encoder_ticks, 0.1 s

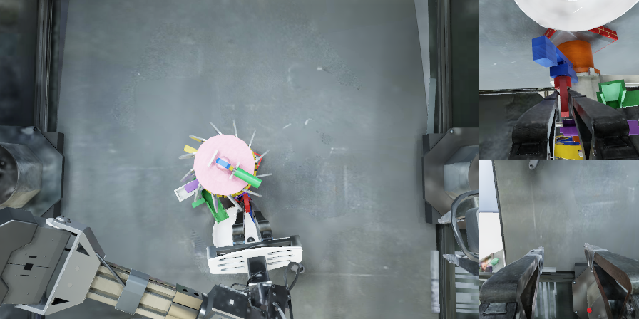R joints 25 -51 42 0 72 30, -87 -292 242, -18 39 -90, 98 -2 -21, 42. L joints -22 45 -32 37 102 59, -56 -8 114, 70 11 -71, -14 99 2, 6. Camera -4 6 721, 6 0 -100, 0 -100 0
2335,1471,2523,2043,2867,2391,42,1796,2561,1680,2472,3207,2716,6

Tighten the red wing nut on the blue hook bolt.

2335,1471,2523,2043,2867,2391,42,1800,2563,1681,2480,3202,2712,0
